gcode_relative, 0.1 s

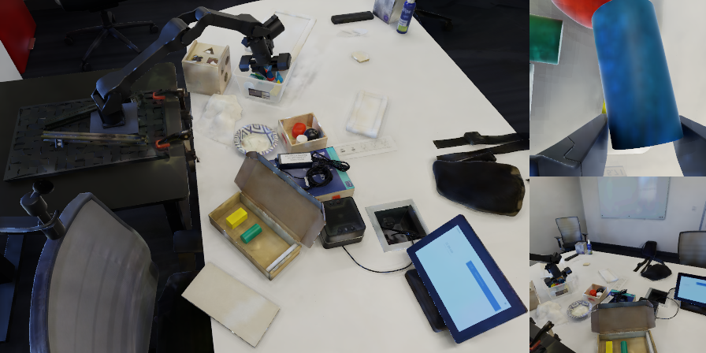R 545 216 90, 32 10 -94, 86 -45 24, 30. Camera 243 -975 1045, 14 60 -79, 97 -22 1

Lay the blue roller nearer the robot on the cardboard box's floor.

G91 G1 X-1.6 Y-5.2 Z18.0 A0.0 B-0.1 C-0.1 S25.7
